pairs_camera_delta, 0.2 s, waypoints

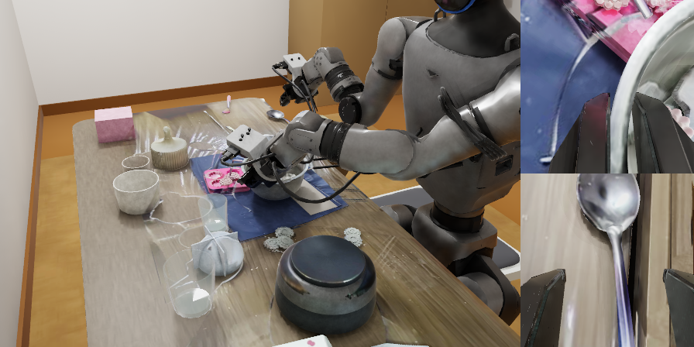R 77 -186 1196, -32 27 91, 90 -23 38, 40. L -19 15 894, -39 33 86, 62 -60 51, 8. Camera 505, 0 -87 -50

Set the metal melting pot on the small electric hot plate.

R: position x=+0 y=+0 z=+0 grip=+1 | L: position x=+0 y=-21 z=-9 rotation rx=+0.8 ry=+0.2 rz=+0.4 grip=-8
